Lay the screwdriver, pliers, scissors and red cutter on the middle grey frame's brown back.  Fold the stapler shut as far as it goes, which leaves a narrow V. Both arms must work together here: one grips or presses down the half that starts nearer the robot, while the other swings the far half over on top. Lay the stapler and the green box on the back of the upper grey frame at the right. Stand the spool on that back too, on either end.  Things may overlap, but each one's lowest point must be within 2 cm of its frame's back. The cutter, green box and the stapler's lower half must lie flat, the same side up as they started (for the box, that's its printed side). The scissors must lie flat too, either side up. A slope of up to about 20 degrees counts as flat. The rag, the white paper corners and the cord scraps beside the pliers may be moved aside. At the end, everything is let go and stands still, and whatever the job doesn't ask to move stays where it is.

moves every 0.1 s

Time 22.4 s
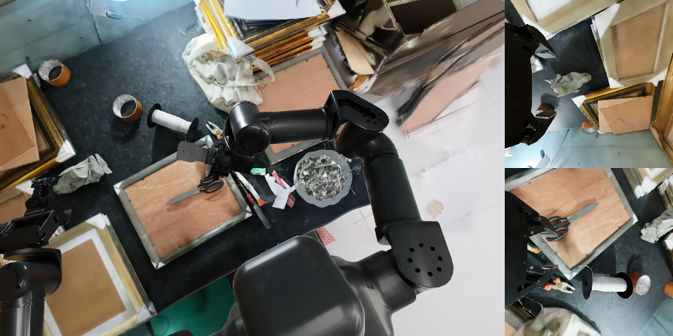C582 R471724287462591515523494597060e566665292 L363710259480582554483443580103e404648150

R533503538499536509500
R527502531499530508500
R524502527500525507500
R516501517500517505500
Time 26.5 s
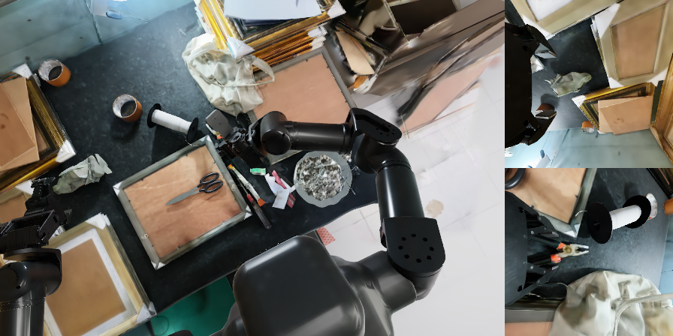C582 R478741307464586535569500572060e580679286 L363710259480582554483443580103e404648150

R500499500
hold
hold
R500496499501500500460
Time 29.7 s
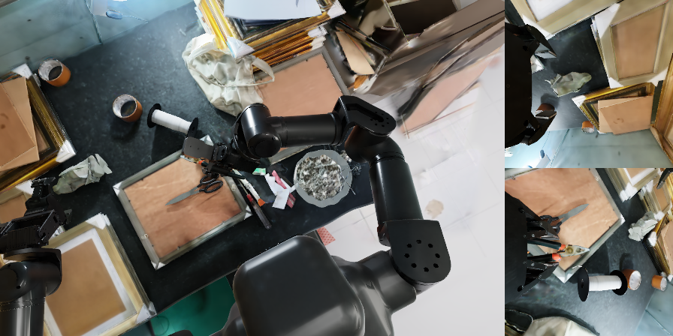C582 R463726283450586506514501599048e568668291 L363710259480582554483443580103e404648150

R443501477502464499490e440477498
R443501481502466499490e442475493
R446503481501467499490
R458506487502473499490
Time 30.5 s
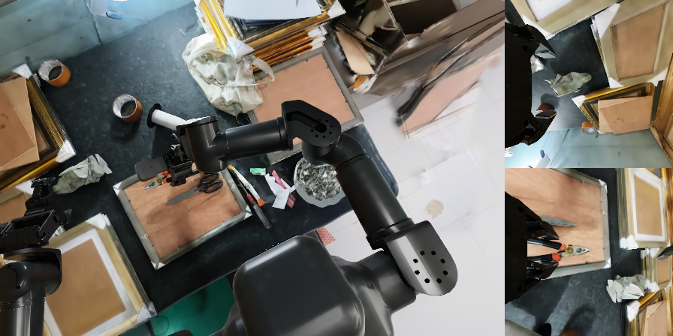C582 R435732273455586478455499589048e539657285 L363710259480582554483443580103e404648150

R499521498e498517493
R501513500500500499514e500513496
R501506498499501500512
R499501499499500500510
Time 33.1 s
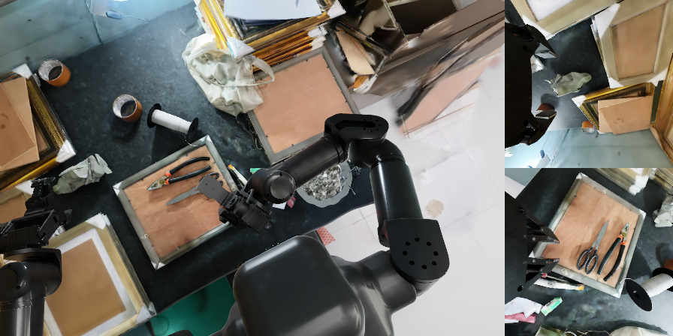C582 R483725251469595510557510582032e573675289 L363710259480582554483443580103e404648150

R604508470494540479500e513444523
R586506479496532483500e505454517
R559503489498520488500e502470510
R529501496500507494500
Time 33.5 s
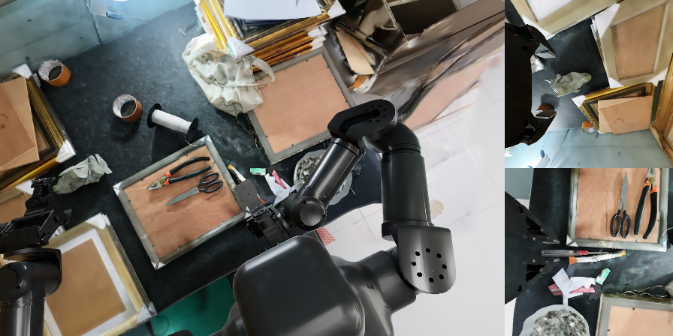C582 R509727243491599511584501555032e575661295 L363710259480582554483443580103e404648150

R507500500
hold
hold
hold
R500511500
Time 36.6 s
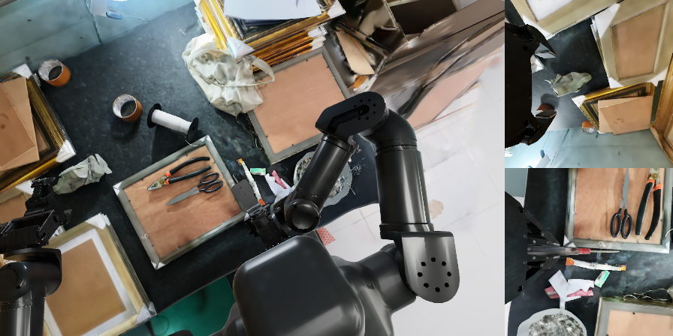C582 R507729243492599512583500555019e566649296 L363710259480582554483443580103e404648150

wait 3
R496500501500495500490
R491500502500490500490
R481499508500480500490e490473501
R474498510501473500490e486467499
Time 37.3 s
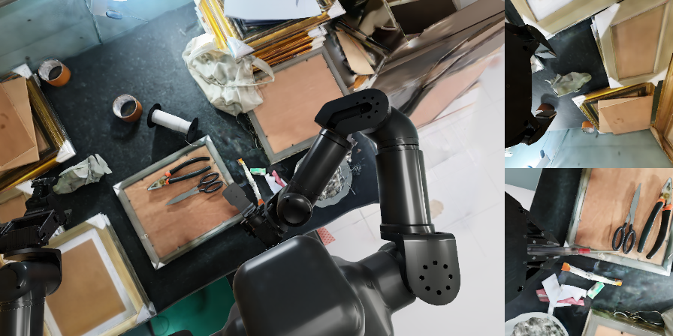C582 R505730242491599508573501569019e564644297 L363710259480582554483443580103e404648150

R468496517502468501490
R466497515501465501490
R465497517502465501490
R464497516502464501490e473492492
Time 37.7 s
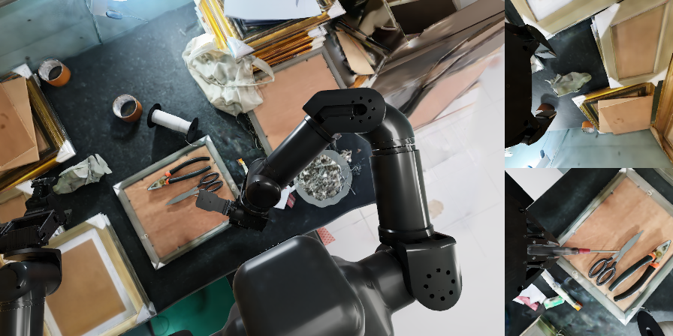C582 R492729246487599503530501595019e555632294 L363710259480582554483443580103e404648150

R465497516502464500490e473501491
R464498513500465500490
R468499510500467500490
R471499511501470500490
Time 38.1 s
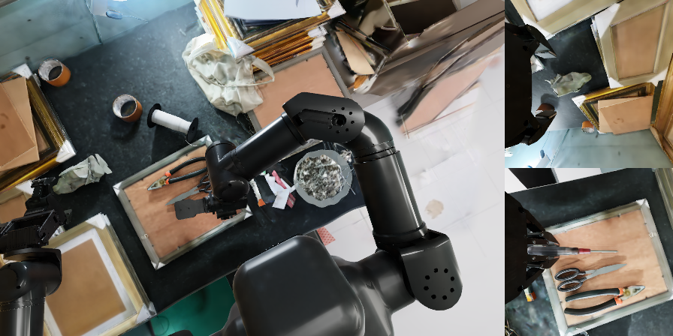C582 R478729252487599496473500596019e543633289 L363710259480582554483443580103e404648150

R480501508501476500490e487516494
R486504504500482501490e494520498
R491512499498491500490
R493517501
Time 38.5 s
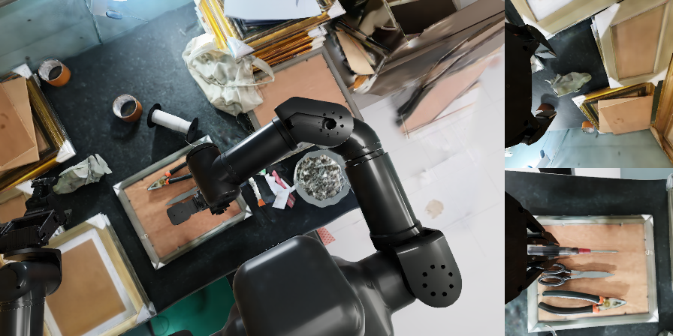C582 R472731254487599494453500588019e539638288 L363710259480582554483443580103e404648150

R497519501
R499519501e501524500
R501512500500501500514e502520500
R501505497499501500512
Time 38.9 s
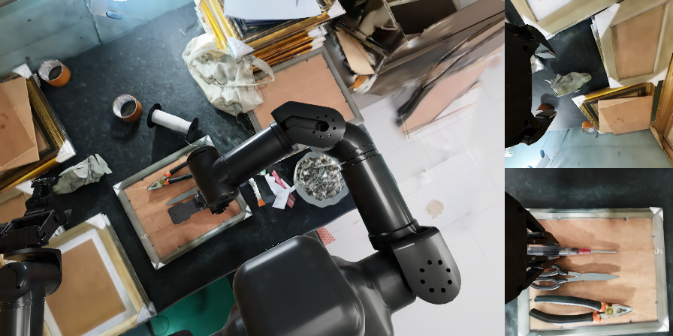C582 R472737254487599494453499588023e538644287 L363710259480582554483443580103e404648150

R500500499499500500510
hold
hold
hold
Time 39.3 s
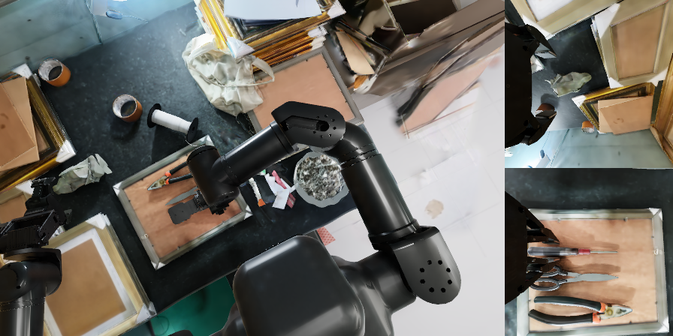C582 R472737254488599494453500588029e538644287 L363710259480582554483443580103e404648150

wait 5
R500490500
R500480500
R514473511501505501505
R529473520501510503505
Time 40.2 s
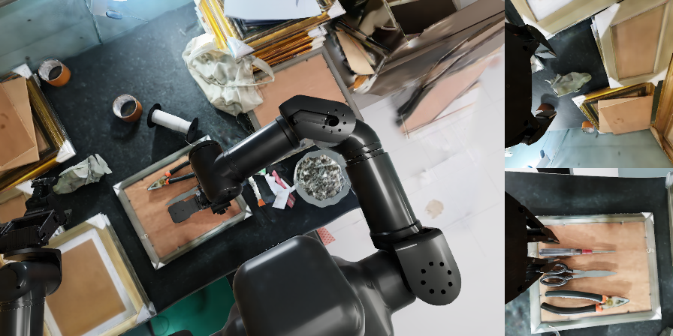C582 R475729256486599494457499590031e544641290 L363710259480582554483443580103e404648150

R545484530499515503500e561502524
R551494532499517504500
R555501532498518504500
R555501530498517504500
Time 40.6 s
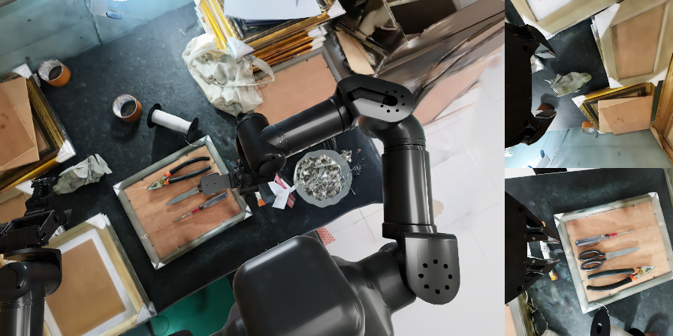C582 R495726269479598497480498598033e571642297 L363710259480582554483443580103e404648150

R551502528498516504500
R546502524499515503500e565512492
R533501517499510502500e545511492
R522501510499506501500
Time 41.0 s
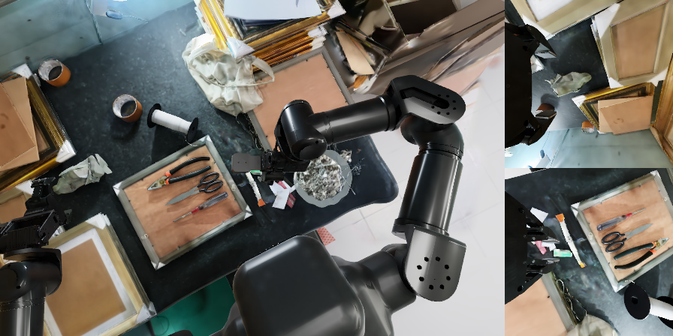C582 R509727278475597500496499600033e593645296 L363710259480582554483443580103e404648150

R510500505500503501500
R504500502
hold
hold
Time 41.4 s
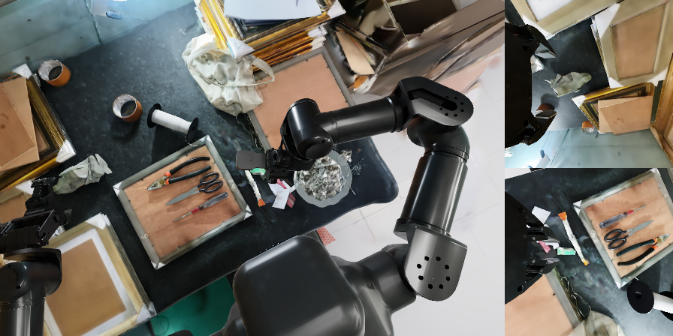C582 R512727279474596500499499600033e596646295 L363710259480582554483443580103e404648150

hold
R494507500
R489513500
R488519499
R489521500
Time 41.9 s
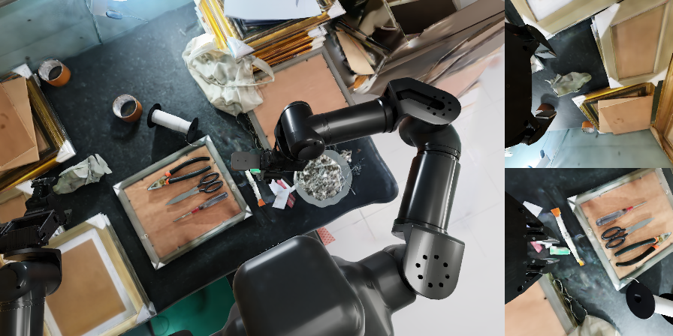C582 R508732280473596501499499600033e593649296 L363710259480582554483443580103e404648150

R493521499
R497519499
R500517499
R501515499
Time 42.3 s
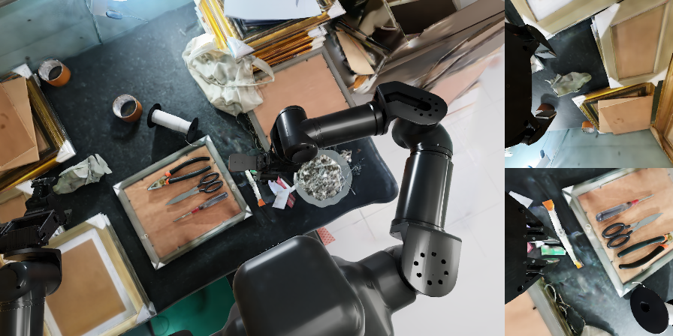C582 R506738280473596501499499600033e591652296 L363710259480582554483443580103e404648150

R501509499499500499466
R501504499499500499466
R500501501500500500477
R501501501500500500480
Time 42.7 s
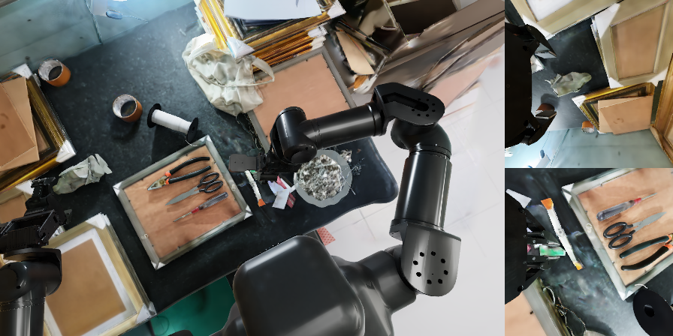C582 R506740279473596500499500600020e590653295 L363710259480582554483443580103e404648150

R501501501500500500480
R501501501500500499480
hold
Re500505499
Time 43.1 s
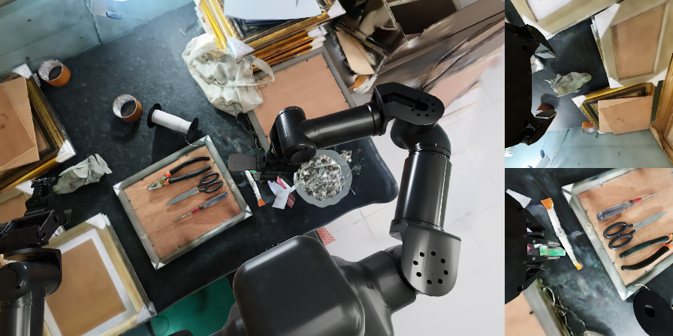C582 R506740279474597500499500600020e590653295 L363710259480582554483443580103e404648150

Re501505499
hold
hold
R501492501
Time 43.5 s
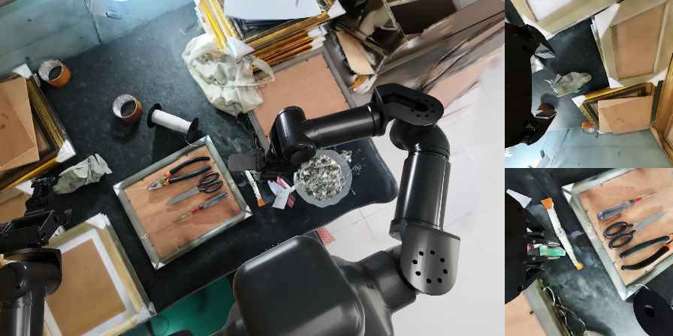C582 R507740279474597499499500600020e590653295 L363710259480582554483443580103e404648150

R501484501
R501473505
R502468508
R502471509
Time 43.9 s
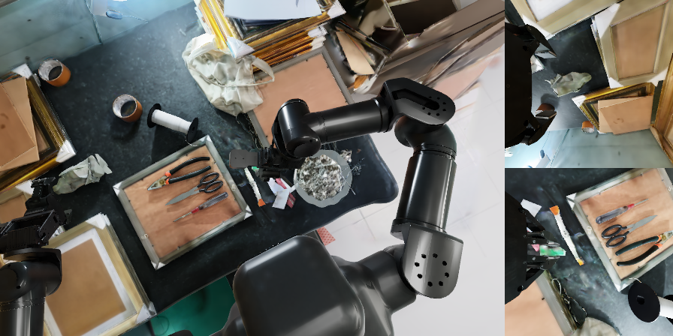C582 R508731281475597499499500600020e592649296 L363710259480582554483443580103e404648150

R502477507
R502488503e505498499
R500495501e503502499
hold
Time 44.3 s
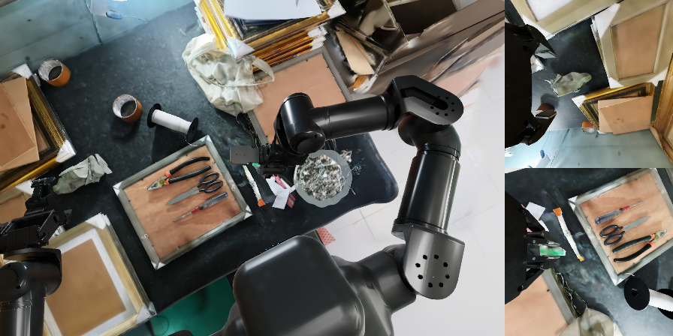C582 R508727282474597500499500600020e593647296 L363710259480582554483443580103e404648150

hold
hold
hold
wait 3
R507499510500502500490
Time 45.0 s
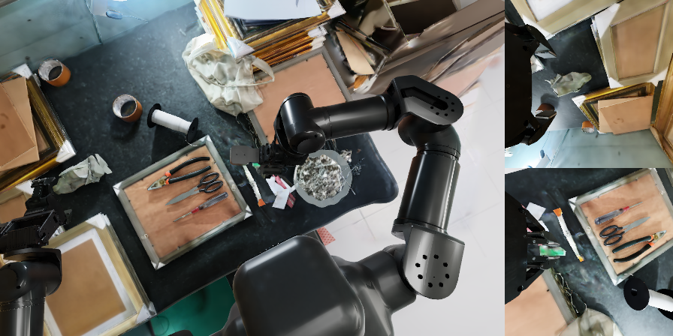C582 R508726282474597500499500600020e593648296 L363710259480582554483443580103e404648150

R513499520500504500490
R526498539501509500490
R534497551501511501490
R539496560501513500490
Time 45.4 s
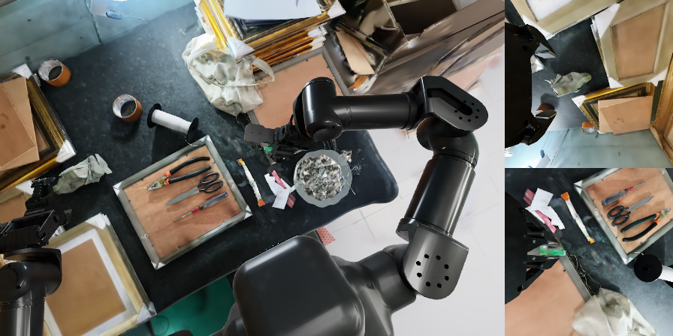C582 R519726298474597502510501599020e604646292 L363710259480582554483443580103e404648150

R539496560501513500490
R539495560501513500490
R540496560501513500490
R540496560501513500490
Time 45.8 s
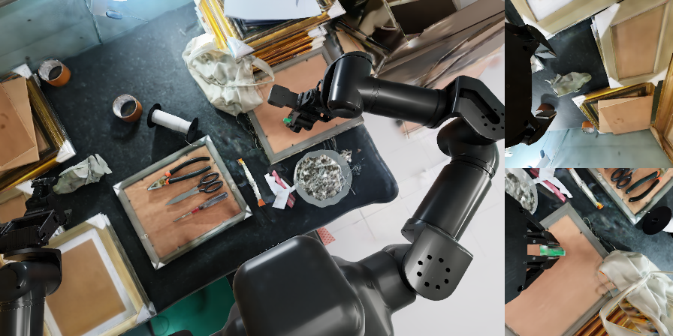C582 R534725321475597507527500596020e613644289 L363710259480582554483443580103e404648150

R540497559501513500490e511502494
R533499550501511500490e506504496
R527504539500510500490
R517512524500506500490
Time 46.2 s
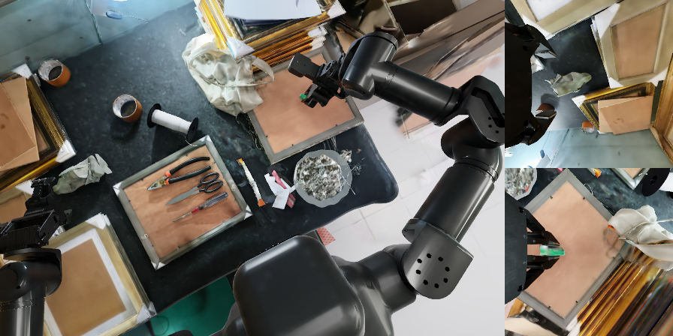C582 R546725339476596511540499592020e615644287 L363710259480582554483443580103e404648150

R510518514
R504521503
R502520501
R501512501500500500514
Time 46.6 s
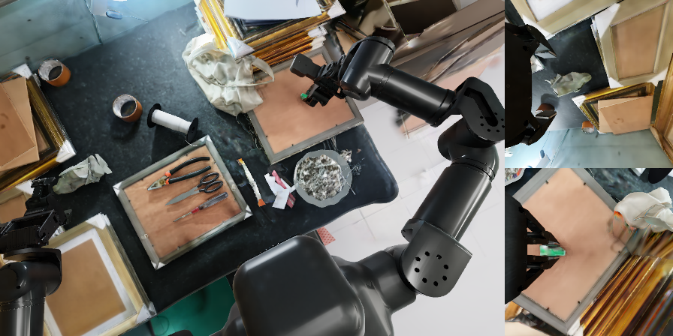C582 R547731341476596511541500591020e615646287 L363710259480582554483443580103e404648150

R501505501500500500512
R501500501500500500510
hold
hold
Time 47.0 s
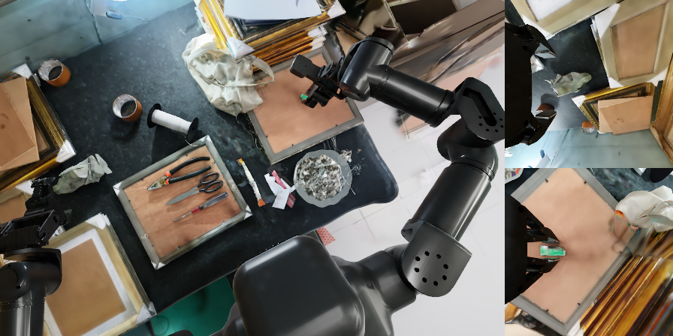C582 R548732341476597511541500591031e615647287 L363710259480582554483443580103e404648150

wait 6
R500490500
R500479500
R493473483501504502495
R486473466502508503495
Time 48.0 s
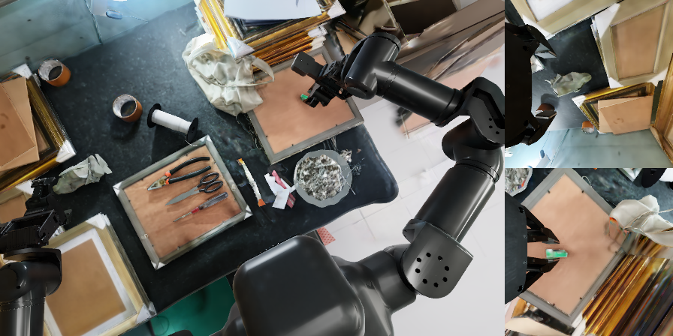C582 R547725338476596514546499589029e617645286 L363710259480582554483443580103e404648150

R482486449502511503500
R479499441502512503500
R479506434501513504500
R480507433501513504500
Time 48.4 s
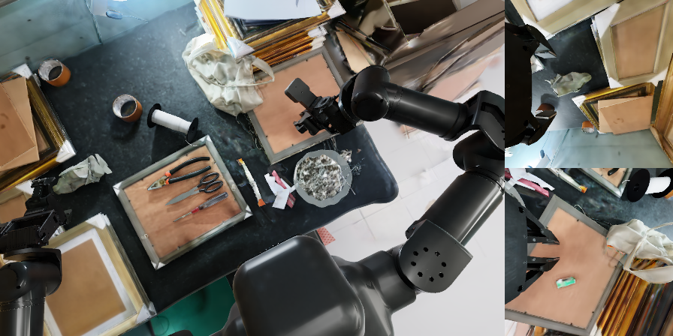C582 R538723316474594523562498578026e624647281 L363710259480582554483443580103e404648150

R481508434501513503500
R480508432501512503500e506519491
R480508431501512503500e501525494
R479507430500512504500
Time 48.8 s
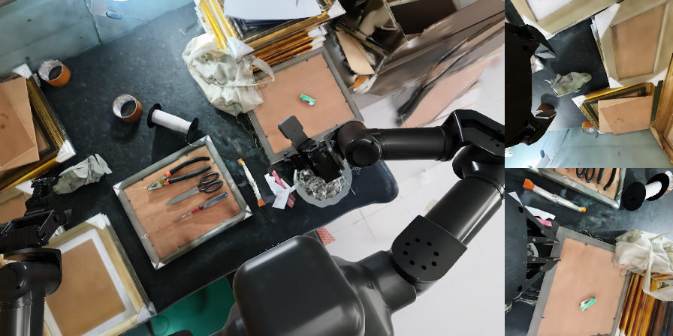C582 R532724296476592532576497565026e626653278 L363710259480582554483443580103e404648150

R480506435500510504500
R483507441500509503500
R487506456499506502500
R491505466498503501500
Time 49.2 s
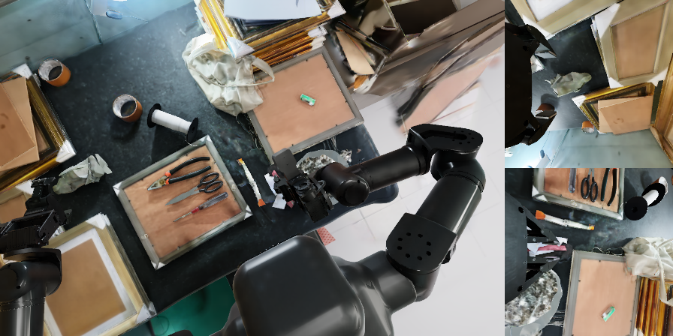C582 R525726274477590538585499553026e620666279 L363710259480582554483443580103e404648150

R496502484
R498501491
R500500498
R500500498
R500500498
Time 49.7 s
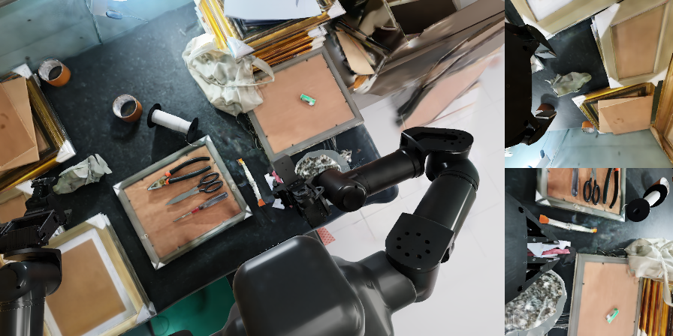C582 R525726271477590538585500552026e618669279 L363710259480582554483443580103e404648150

hold
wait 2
R496504507
R492509514
R488515524
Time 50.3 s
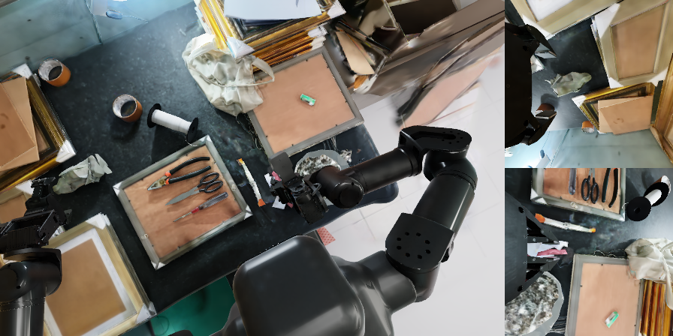C582 R522729274477590537585500553026e617669279 L363710259480582554483443580103e404648150

R486518528
R491520521
R496520511
R502518499
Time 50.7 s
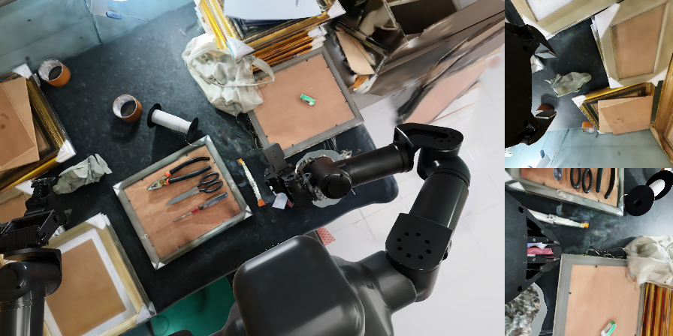C582 R519736281477590538585500552026e614671280 L363710259480582554483443580103e404648150

R506515492
R507509489
R509504487
R508504490499499499473
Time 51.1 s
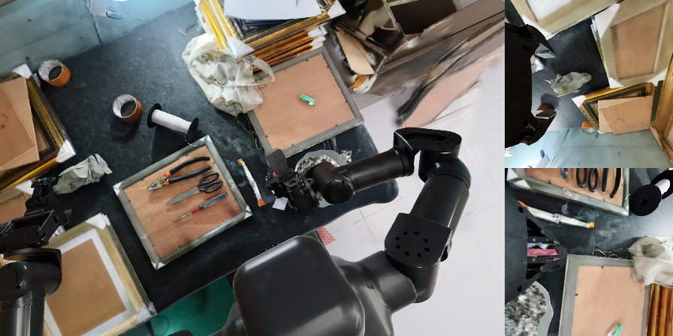C582 R521738277476589538585500552023e615672279 L363710259480582554483443580103e404648150

R505504495499499499473
R504504498499499499481
R503505497499499499482
R503505497499500499483
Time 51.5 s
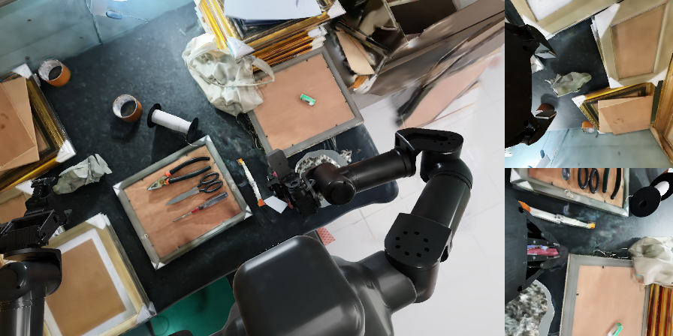C582 R521738277475589538585501553018e616672278 L363710259480582554483443580103e404648150

R504505497499500498483
R504505497
R503505497
R503505497
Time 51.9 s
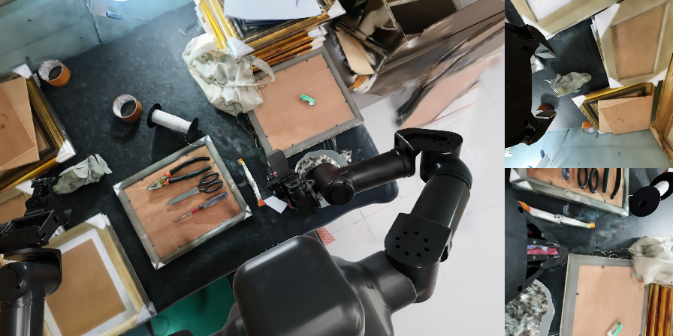C582 R521738277476589539585500553016e616672278 L363710259480582554483443580103e404648150

R503505497
R503505497
R503505497
R503506497
R503506497
R501506496499499499531
R498507495499499499531
R496508494499500499526
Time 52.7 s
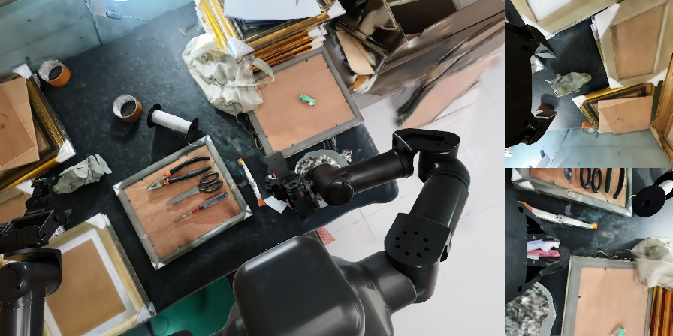C582 R520739276476590538585500553041e615673278 L363710259480582554483443580103e404648150

R494504497500500499508
R497502498
hold
hold
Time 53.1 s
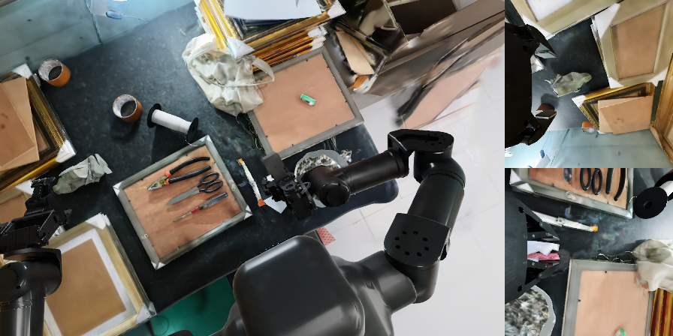C582 R519740275477590538585500553045e613675279 L363710259480582554483443580103e404648150

hold
R500496505499504500481
R498491509499509500481
R497491516501514501487
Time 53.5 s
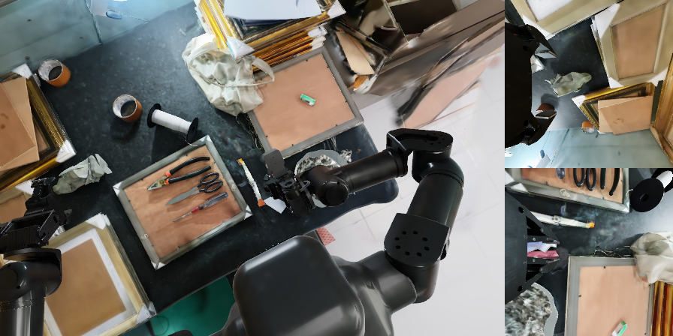C582 R519738276480590538588500548030e612675279 L363710259480582554483443580103e404648150

R499496518501516501500
R501502513500512500500
R500504508500507500500
R500506503500502500500
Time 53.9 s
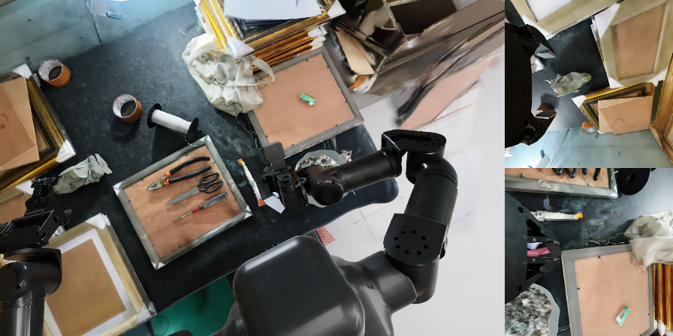C582 R519738282486590542595500533027e610677279 L363710259480582554483443580103e404648150

R501507500e499496503
R503505495500495500500e504491504
R505501493500490500500
R506499490500488500500
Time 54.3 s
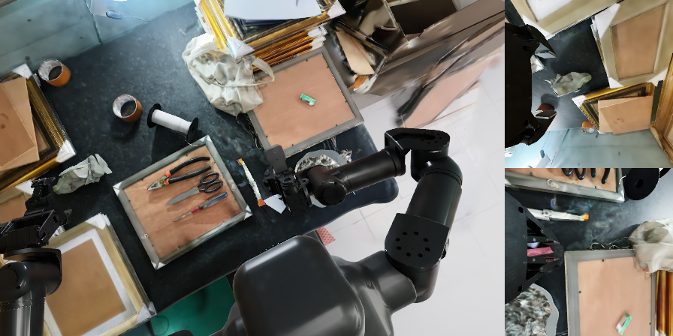C582 R520740280483590540592500539027e611675280 L363710259480582554483443580103e404648150

R507499489500488500500
R506499490500490500500
R505499493501492500500
R502499496501495500472
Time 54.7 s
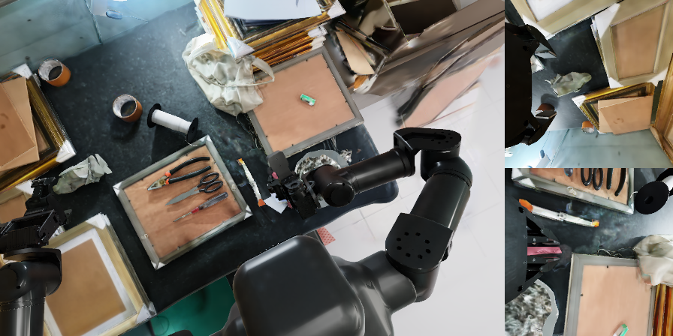C582 R522740276477590537585500552027e615671279 L363710259480582554483443580103e404648150

R501499499500499500472
R500499500500500500483
R500499501500500500483
R500499501500500500483
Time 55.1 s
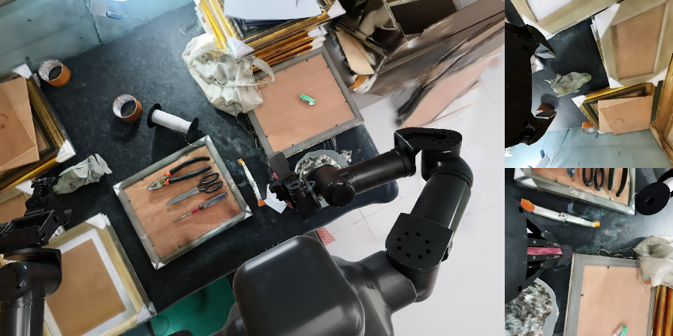C582 R522740275477590537585500553017e616671279 L363710259480582554483443580103e404648150

hold
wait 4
R501493500
R502486501
R499478500
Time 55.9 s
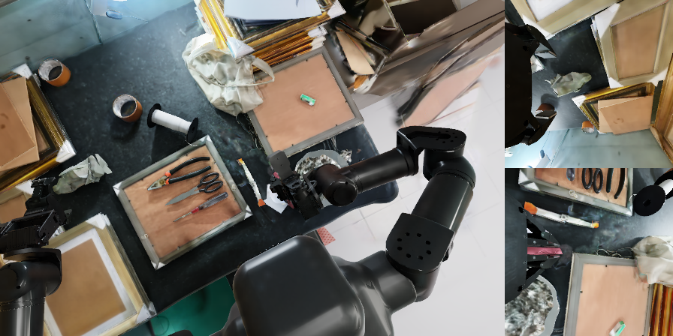C582 R523737275477590537585500553017e616670279 L363710259480582554483443580103e404648150

R496475499
R493479498
R492484497
R495492498
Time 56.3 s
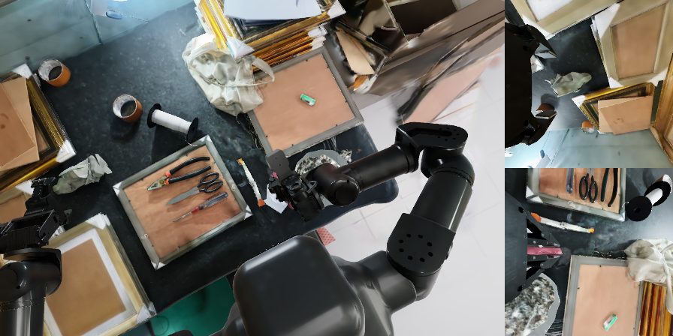C582 R521729274477590537585500553017e615668281 L363710259480582554483443580103e404648150

R497497499
hold
hold
R492500496500495500490
R485499491500490500490
